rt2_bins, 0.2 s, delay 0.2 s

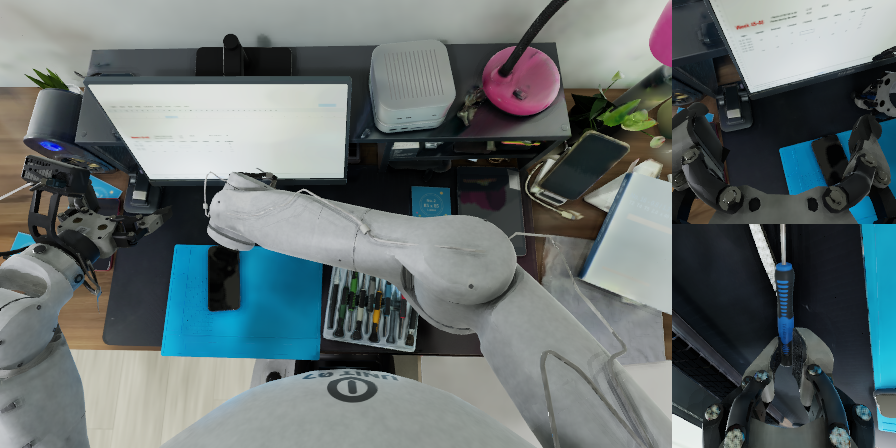R 381 137 15, 24 -10 -97, -88 40 -26, 10. L 356 352 207, 79 -21 -58, -25 -97 2, 120. Camera 185 9 757, 23 2 -97, 1 -100 -2

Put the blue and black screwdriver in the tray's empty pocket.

0 125 130 141 128 128 128 255 128 128 128 128 128 128 87
